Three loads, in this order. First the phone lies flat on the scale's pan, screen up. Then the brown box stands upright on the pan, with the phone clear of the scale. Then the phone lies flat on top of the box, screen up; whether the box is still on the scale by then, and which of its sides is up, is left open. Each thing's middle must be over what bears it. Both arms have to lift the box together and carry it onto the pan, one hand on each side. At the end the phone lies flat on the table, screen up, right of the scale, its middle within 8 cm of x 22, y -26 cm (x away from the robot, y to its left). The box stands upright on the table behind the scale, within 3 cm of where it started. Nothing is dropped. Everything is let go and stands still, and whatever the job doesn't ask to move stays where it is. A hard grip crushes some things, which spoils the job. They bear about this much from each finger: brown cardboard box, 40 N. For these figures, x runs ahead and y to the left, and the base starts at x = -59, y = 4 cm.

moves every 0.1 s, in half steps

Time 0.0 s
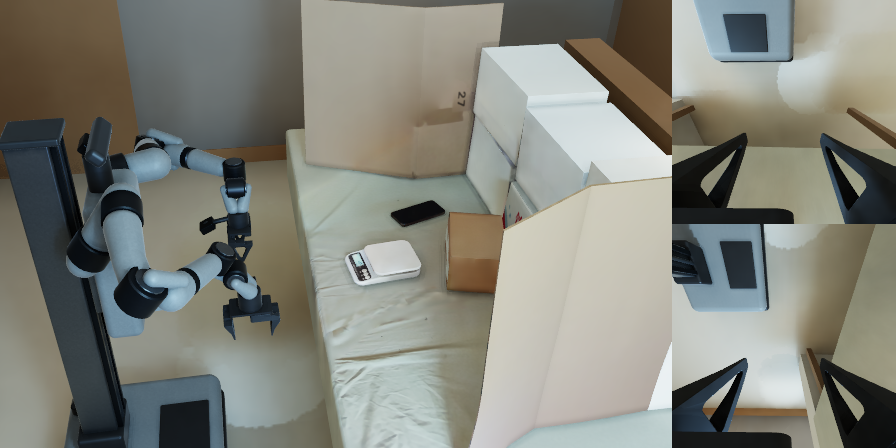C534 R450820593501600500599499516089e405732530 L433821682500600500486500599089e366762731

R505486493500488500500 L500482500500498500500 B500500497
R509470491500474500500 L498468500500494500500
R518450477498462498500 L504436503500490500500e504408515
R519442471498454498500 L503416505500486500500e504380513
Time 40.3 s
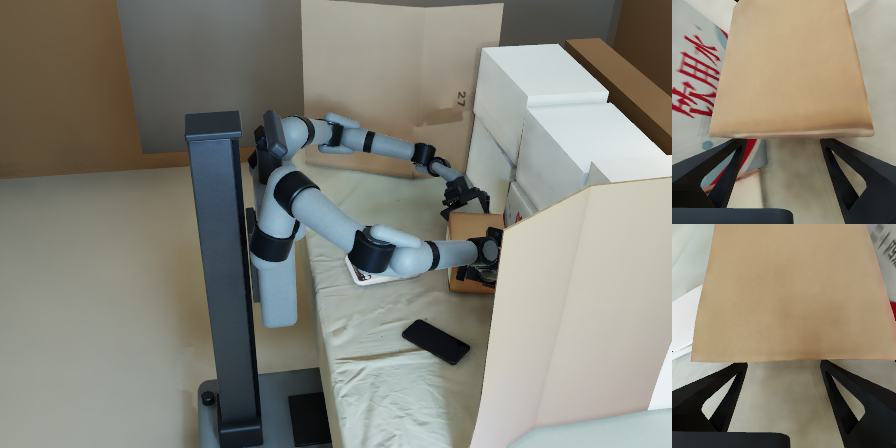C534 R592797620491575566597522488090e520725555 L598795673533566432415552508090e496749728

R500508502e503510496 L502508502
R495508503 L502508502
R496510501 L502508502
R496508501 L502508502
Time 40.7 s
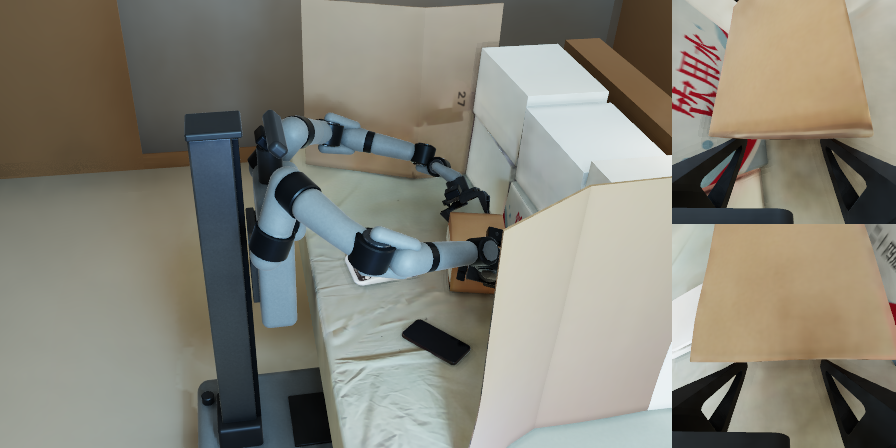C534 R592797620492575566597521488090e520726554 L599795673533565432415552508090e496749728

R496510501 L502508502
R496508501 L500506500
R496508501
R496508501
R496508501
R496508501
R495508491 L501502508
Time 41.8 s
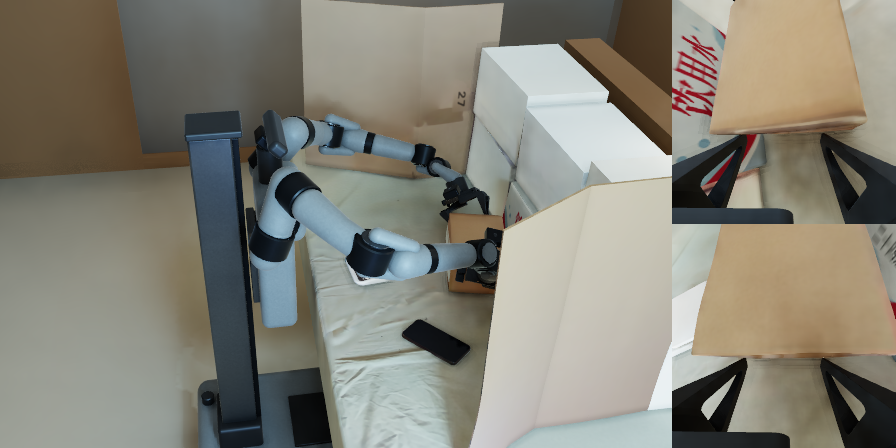C534 R591797619491575566597520491090e519726553 L598796675532565431416553510090e496749729

R490492436489486494500 L500494565502494502500
R477492426480472487500 L483480570504494503500
R468492418473460480500 L467468572504492503500
R460494421469456479500 L461462559504494503500
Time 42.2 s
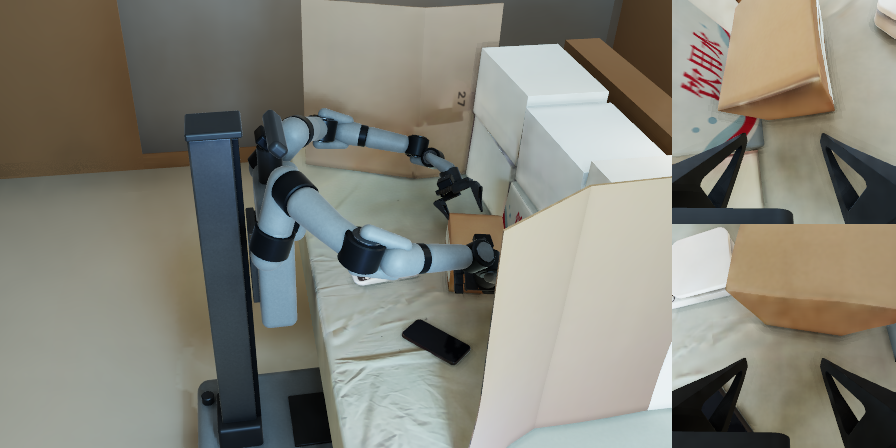C534 R586796606486584552599510511090e514722549 L593792684532565431415552509090e491746732

R455498422469456479500 L463464545
R450500428471456479500 L470472536
R449500425471458479500 L477476533
R449500423469458479500 L491484529502494498500
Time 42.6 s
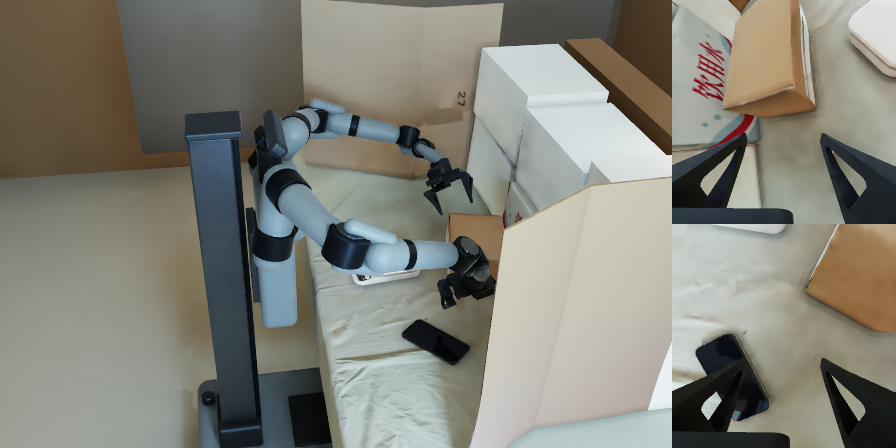C534 R576797594486595529591500542090e505716546 L587787687532565431415551509090e485741735

R451498424469456479500 L500492524
R453500426469458479500 L503496519
R454502428471458477500 L503498517
R459510435477466480500 L503498519
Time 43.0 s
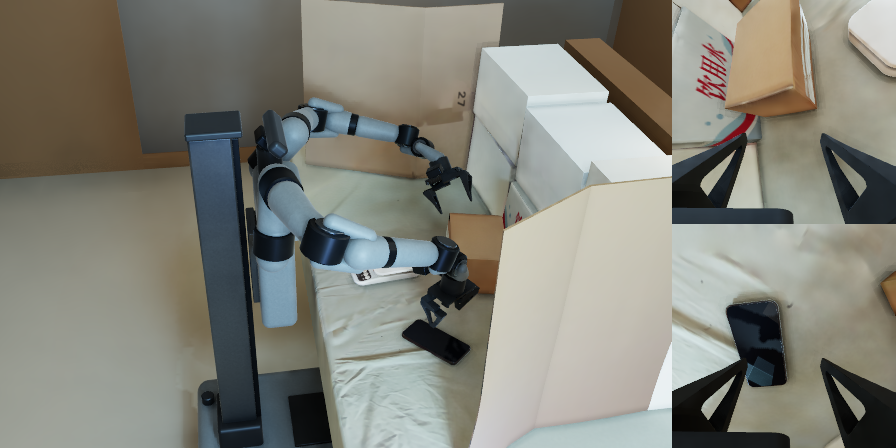C534 R566798582495600506572499569090e495711543 L587787687532565431415552509090e485740735

R464518442480474485500 L503498519
R478526458489488492500 L503498517
R488528474 L503496509
R497516481 L501496504
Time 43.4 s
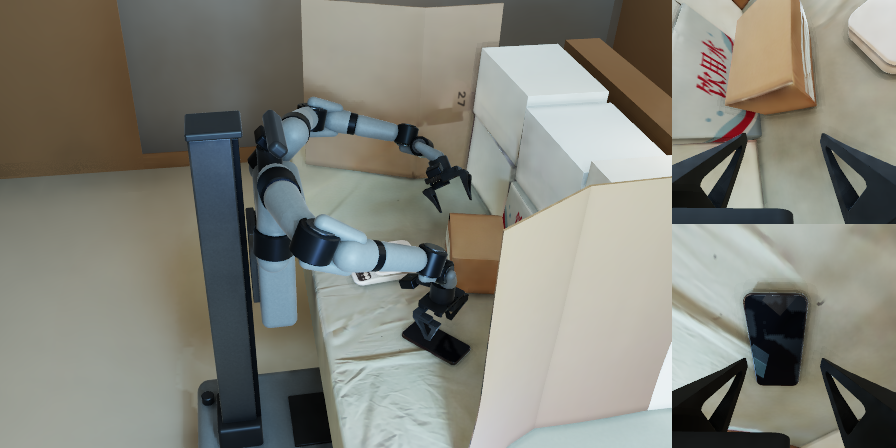C534 R563801578500600501565500576090e491711541 L587786689533566432415552509090e484740735

R495510483 L501496504
R498502484
R500500484
R500500486
R500502486
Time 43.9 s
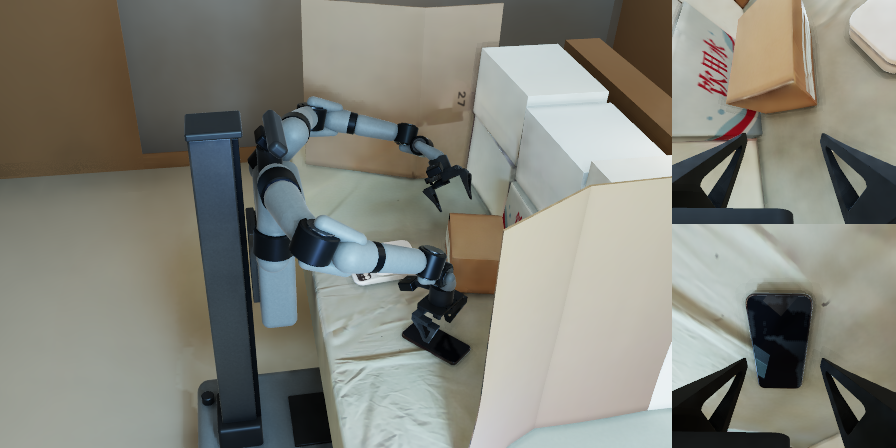C534 R562803576499600500566500575090e491711541 L587786689533566432415552508090e484739735

R500502488
R501500494
hold
hold
R501516496
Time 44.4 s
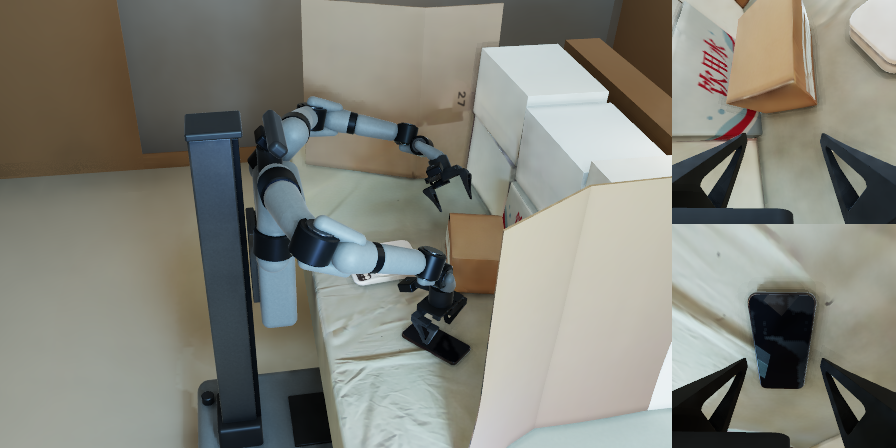C534 R561803576499600500566501575090e491711541 L587786689533566432415552508090e484739735

R501530494
R499534496
R498532498
R502522502
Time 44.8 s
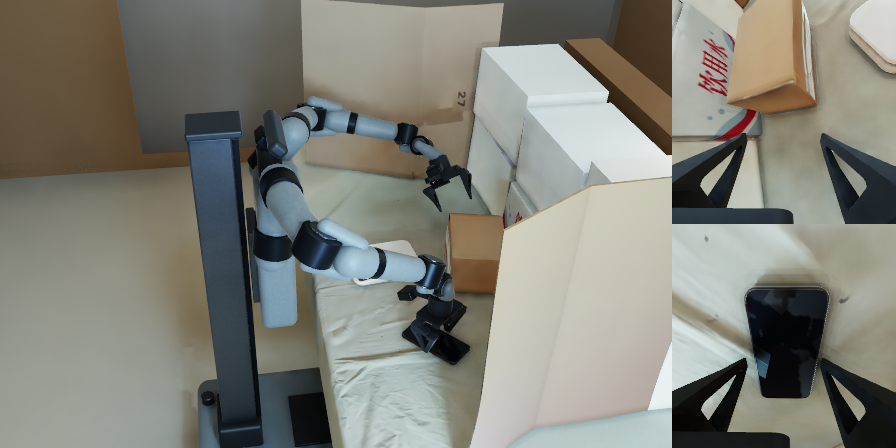C534 R561808574500600500566500575090e492712541 L587786689533566432415552508090e484739735

R502518500
R502510500500500500464
R502506502500500500464
R500504502500500500478
